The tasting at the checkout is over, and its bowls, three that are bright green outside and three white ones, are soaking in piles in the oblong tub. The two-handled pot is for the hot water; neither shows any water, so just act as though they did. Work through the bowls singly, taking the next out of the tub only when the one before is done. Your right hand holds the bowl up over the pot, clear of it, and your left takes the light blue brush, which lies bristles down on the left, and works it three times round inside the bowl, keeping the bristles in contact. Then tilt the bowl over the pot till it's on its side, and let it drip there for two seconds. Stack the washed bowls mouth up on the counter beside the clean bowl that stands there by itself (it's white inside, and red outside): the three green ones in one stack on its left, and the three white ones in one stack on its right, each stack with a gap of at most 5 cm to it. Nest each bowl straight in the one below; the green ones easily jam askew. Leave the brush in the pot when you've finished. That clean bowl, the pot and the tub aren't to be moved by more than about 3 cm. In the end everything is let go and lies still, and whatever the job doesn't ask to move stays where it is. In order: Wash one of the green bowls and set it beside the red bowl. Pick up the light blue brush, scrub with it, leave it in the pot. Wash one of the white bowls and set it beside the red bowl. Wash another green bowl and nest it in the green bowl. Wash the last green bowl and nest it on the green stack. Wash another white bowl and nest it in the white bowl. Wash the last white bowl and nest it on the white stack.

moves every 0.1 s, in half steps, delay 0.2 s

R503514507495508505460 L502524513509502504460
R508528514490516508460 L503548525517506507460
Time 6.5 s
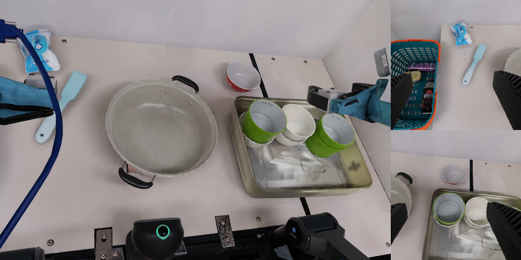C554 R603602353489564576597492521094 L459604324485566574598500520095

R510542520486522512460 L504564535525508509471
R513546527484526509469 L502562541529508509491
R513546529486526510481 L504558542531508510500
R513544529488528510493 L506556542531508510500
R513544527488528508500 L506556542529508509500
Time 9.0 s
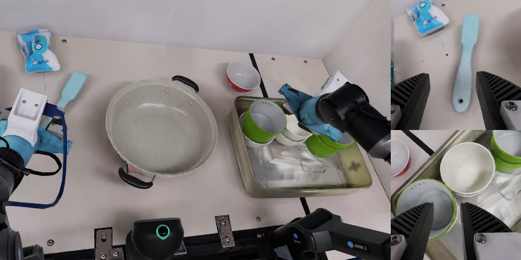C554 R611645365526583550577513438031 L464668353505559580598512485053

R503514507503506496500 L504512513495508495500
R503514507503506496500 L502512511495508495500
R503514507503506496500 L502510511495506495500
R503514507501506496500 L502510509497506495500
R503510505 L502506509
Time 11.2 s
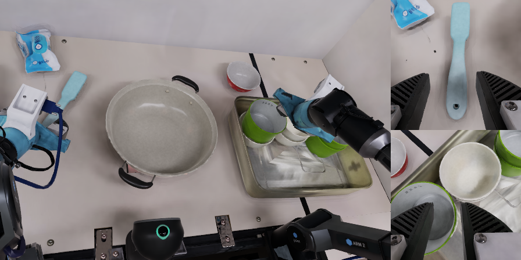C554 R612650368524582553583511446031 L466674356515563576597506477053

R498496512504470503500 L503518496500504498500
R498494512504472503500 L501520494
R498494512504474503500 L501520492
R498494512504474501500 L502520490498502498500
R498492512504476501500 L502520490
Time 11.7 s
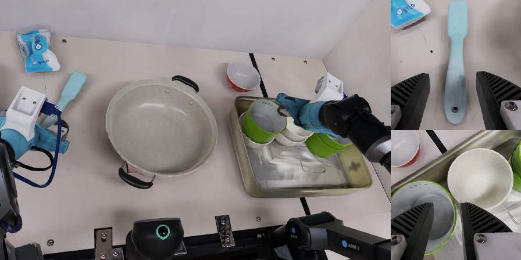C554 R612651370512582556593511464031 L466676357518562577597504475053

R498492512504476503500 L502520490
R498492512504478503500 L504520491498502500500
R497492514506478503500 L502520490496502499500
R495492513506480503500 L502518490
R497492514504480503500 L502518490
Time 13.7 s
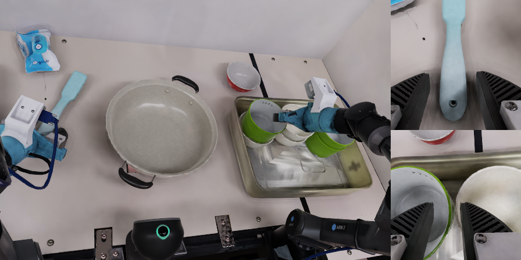C554 R613662376483582555598510514031 L466684356522563575596500472053

R502504502 L503504496
L503504496
L501504496
R502498502501502504469 L501504496498500500460
R502498502501502504469 L501502496498500500460
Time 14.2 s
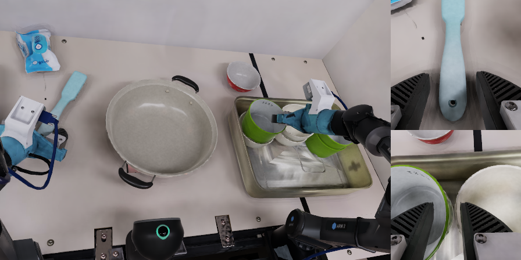C554 R613664376483582555598510515031 L466684356522563575596501471053

R498498502502502502483 L501502496498500500461
R498498502500500502495 L501504496498500500471
R498498500500500502495 L501504496498500500471
R498498500500500500495 L501502496498500500471
R498480502 L501486496500498502490
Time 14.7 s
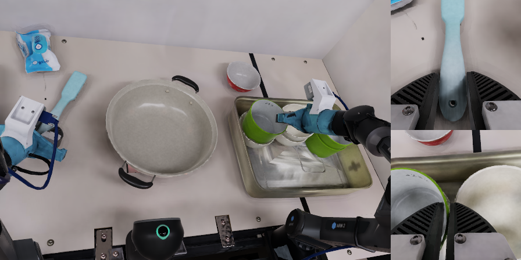C554 R613663377483581556598512513006 L466684356522563575596501471031

R498460502 L501472496502494502490
R498432500 L498448498505490505490
R500408500 L502430502509490506490
R500426502 L504434503511490506490
R502454502 L504448501509492504490
R502476502 L504462501507494503490
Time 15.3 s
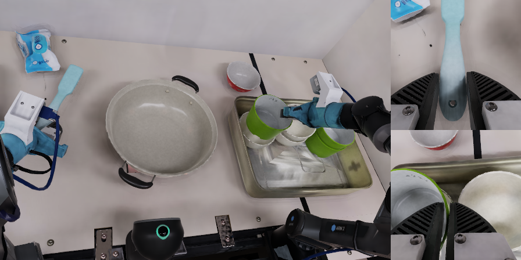C554 R613654376482582554598513513006 L466675356516561578597505477031

R501482504 L500468502506494501490
R501482506 L500470502506494501490
R503480507507500497495 L500470502506494501490
R501484504 L502472502506496501490
R501488504 L502472502506496499490
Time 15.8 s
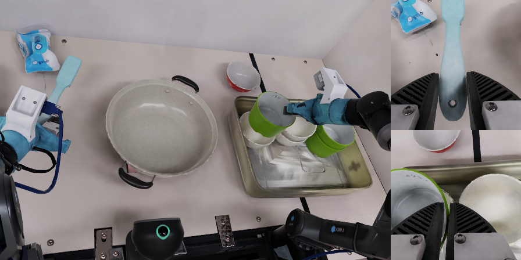C554 R613653376482582554598512513006 L466670355512560579598507480031

R502494502 L501476504506496499490
L503482505
L504488503
L502488502
L502488502
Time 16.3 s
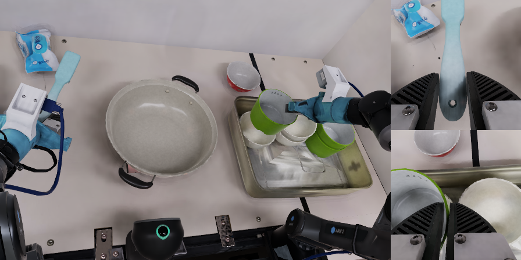C554 R613651376483581556598512513006 L466668355511559580598507482031

L501488504
L501490504
L502494502
L500496502
hold
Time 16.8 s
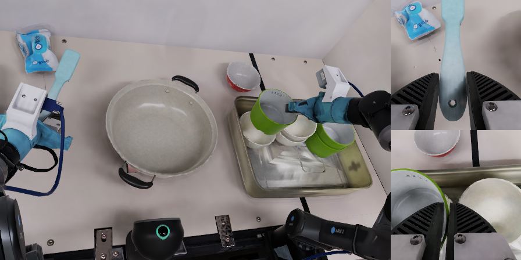C554 R613651376483581556598512513006 L466667356510557581598507482031

hold
hold
R478492510501488494495 L512492492503500505490
R456484518502474488495 L523484484509498508490
R441478523505466483495 L529484473509498508490
R436476525506464481495 L528488469509496506490
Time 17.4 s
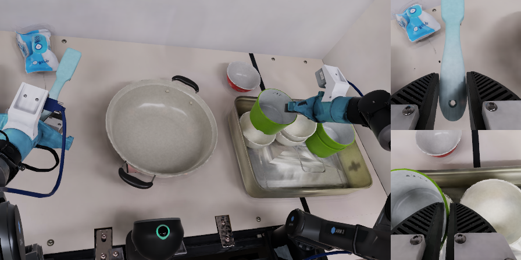C554 R610650377482581556598509519006 L468665355510556583598510482031

R433480522506464481495 L527490466507498505490
R430480524508462481495 L529490467507500505490
R429482521510462481495 L529490467506502503490
R425482520510462479495 L531490467506504501490
R421482520512462480495 L535490464502508500490
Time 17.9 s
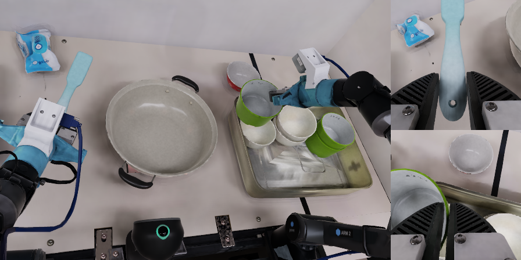C554 R594644382476581554588494548006 L475662348507550586597516482031

R419482519514464480495 L540490461500512500490
R417480517515464485495 L547490454492516499490
R416480515517466485495 L552490451488520498490
R441486511514476490495 L535496464488514498490
R441486509514476490495 L535488468488514498490
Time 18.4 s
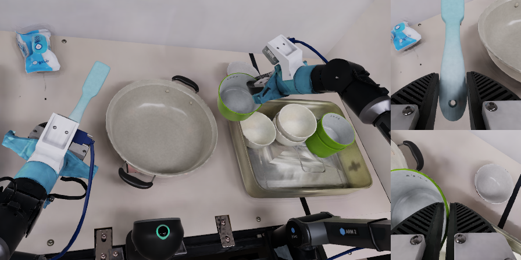C554 R578641383471580553572481567006 L483660340515552584595516473031

R433484508514474490495 L541480467486518497490
R442486507514476490495 L535480474488516498490
R434486504516474491495 L536480470484518499490
R429486501518472491495 L541478465480520500490
R438488503516476493495 L538478469484518501490
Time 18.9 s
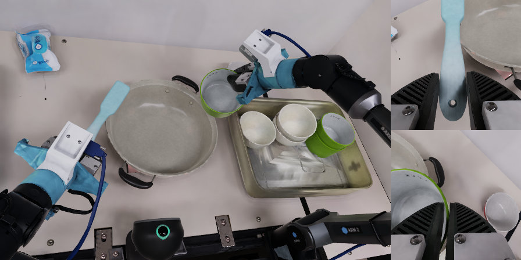C554 R566639382466577554558473576006 L490659333523560577592512463031

R431486497516476493495 L539478467480518500490
R424486492518474493495 L537478464477518504490
R432488493517476495495 L532478469479516504490
R429486491517474497495 L533478467477514506490
R423484486517474497495 L533480465472514507490
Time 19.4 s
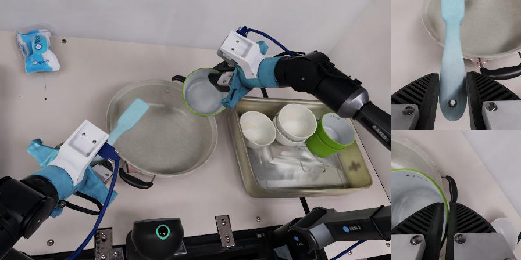C554 R552637379460574553541463583006 L498654325532570563585507448031

R429484487517476497495 L530484469472512509490
R450488493513484496495 L525476497484506507490
R475492503508492500495 L525468521493502503490
R490494510506498501495 L522456533500498500490
R494496511 L520450534506500499490
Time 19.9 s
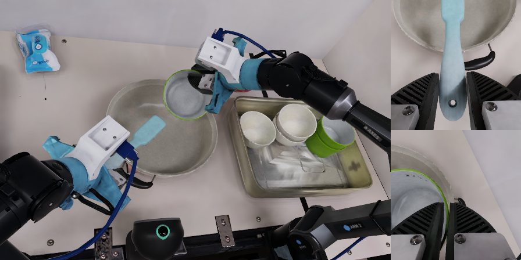C554 R541635375454572552529456585006 L504649321535579550581502441031

R494496511 L513444527509498496490
R494496509 L512440525511500494490
R497500506 L515430527516500489490
R499504504 L518422534521500488490
R500506500 L522420537523500486490
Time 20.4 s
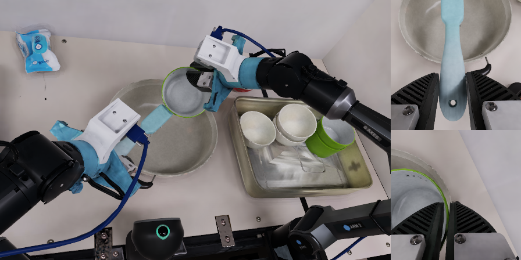C554 R540634377453570554529454584006 L505642323535578551581502442031

R500508498 L524422537523500486490
R498506498 L524428537521500486490
R499504496 L520442532519498487490
R499502496 L518446532518500489490
R499502496 L520448534518500489490
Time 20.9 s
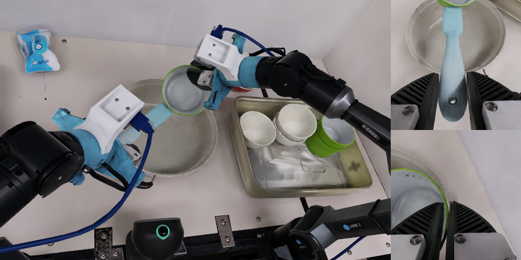C554 R541634378454570555529454584006 L507634326538574556581502442031

R499502496 L520446534518500489490
L520446534519498487490
L520446534519498487490
L520446534518498489490
L518450532518500489490
